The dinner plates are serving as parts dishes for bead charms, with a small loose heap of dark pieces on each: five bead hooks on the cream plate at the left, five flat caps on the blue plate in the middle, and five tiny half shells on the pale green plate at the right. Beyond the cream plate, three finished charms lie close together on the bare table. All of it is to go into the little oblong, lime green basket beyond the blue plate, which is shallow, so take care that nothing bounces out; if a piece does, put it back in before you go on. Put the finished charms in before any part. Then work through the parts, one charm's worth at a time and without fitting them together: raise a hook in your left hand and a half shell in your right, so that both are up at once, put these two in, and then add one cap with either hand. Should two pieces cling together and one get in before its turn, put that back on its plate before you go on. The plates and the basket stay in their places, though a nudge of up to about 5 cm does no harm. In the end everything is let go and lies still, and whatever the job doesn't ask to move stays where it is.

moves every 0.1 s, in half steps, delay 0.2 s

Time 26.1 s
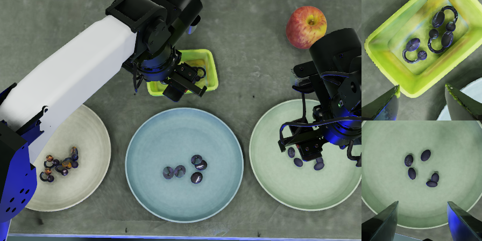C570 R556690304500600499596500529044 L489699332505599512583503445042

L393476422485478502500
R496510499500500500476 L392476420485480502500
R494518499500498500476 L392476418484480504500
R486540497500490500486 L406476423487486503500
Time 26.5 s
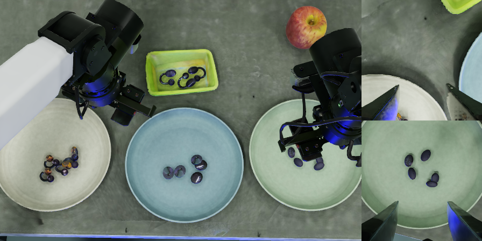C570 R556690304500600499596500529039 L470695320500600506590503456042

R480554497500484500500 L414480431489490501500
R482548500500486500500 L442486451494496499500
R487532503502492500500 L463488464
R493516502 L486492482
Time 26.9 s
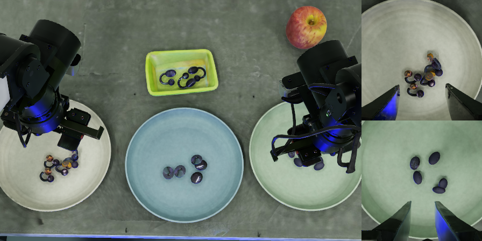C570 R554697303500600498594501534021 L451692308496600500594504466042

R496508501 L500494490
L506498493
L506496493
L506496493
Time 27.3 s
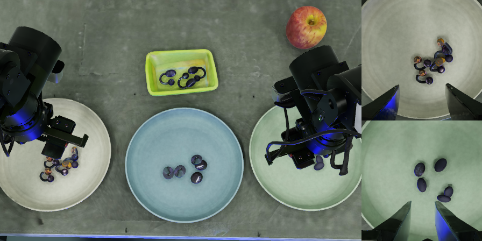C570 R553700303500600499593501536021 L448691306496600499594504466042

L506496493
L505496495
L503498497
hold
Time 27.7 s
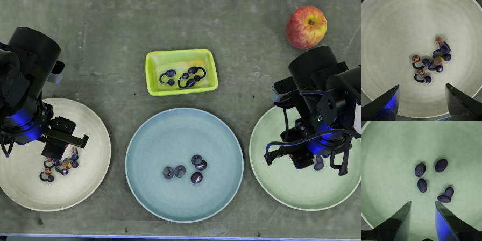C570 R552700303500600499593501536021 L448691305497600499594502465042

hold
hold
L498512493500502500500
L495526488500506500500
R500514500 L490560475500520500500
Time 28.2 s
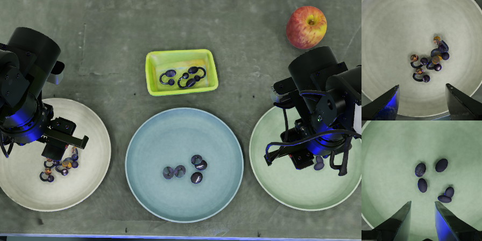C570 R552700303500600499593501536021 L448691304497600498594502465042

R502530500 L488586466502534499500
R500552500 L490590475502530499500
R499566504 L496582493504518499500
R499552506 L501556504505508497500
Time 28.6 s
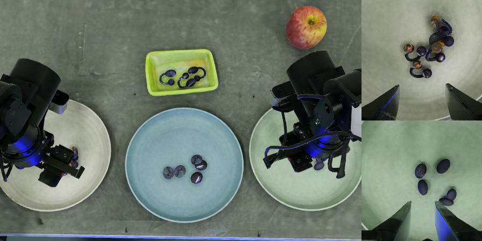C570 R553706302500600498593501536021 L445705297497600496587501451042

R498532508 L502534507
R501512506502500500493 L502514509504500499488
R501506502500500500493 L503506505502500499488
R501502502500500500482 L501502504502500500479
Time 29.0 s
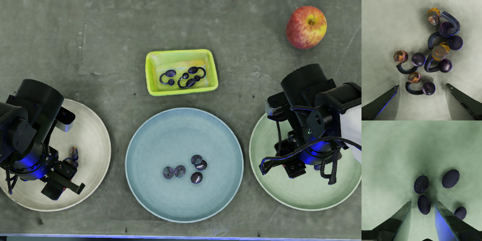C570 R552713303500600498593500537019 L446713297497600498585501448040

R502502500500500500485 L500502502502500500485
R502486500500500500493 L498488501502498500491
R500472500500500500493 L498472501500498500495
R500438500500500500493 L498440500500500502495
